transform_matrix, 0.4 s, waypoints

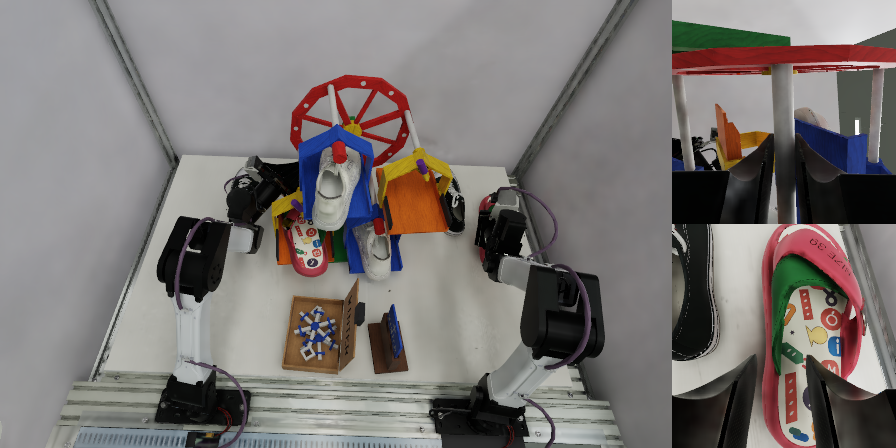R 458 -403 78, 85 -26 -45, -19 -96 19, 39. L 513 113 250, 71 -62 34, -8 41 91, 14. Camera -127 33 931, 57 0 -82, 3 -100 3
right matrix: 0.483 -0.191 0.855 0.458 0.077 -0.963 -0.258 -0.403 0.873 0.190 -0.450 0.078; gripper: 0.039
left matrix: 0.702 -0.077 0.708 0.513 0.669 0.412 -0.619 0.113 -0.244 0.908 0.341 0.250; gripper: 0.014

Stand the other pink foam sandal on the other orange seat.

right matrix: 0.472 -0.192 0.860 0.478 0.082 -0.962 -0.260 -0.408 0.878 0.193 -0.438 0.066; gripper: 0.040
left matrix: 0.700 -0.029 0.713 0.512 0.667 0.381 -0.640 0.105 -0.253 0.924 0.286 0.221; gripper: 0.000
